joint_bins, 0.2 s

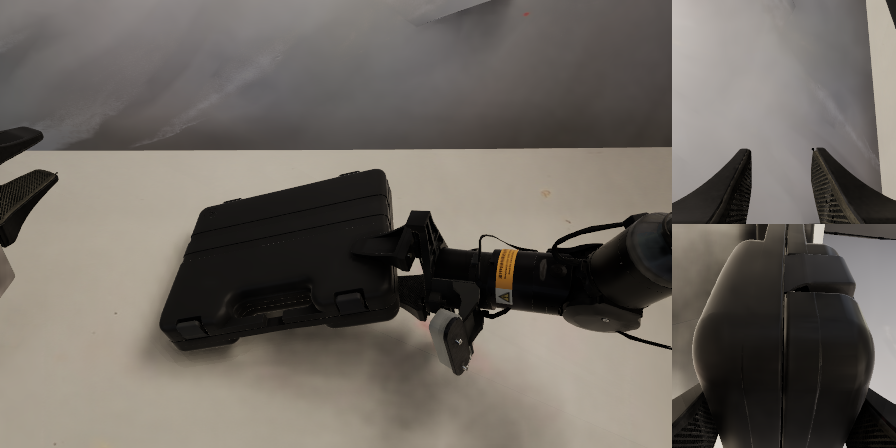R joints 11 122 -46 -60 -63 -80, 364 -44 96, 39 88 -28, 2 29 96, 57. L joints 11 64 -23 55 -40 49, 324 237 276, 92 -38 -12, -9 9 -99, 31. Camera 12 -11 492, 73 1 -68, 0 -100 -2

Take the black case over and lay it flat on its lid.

131 124 127 126 140 131 246 128 128 128 128 128 128 77
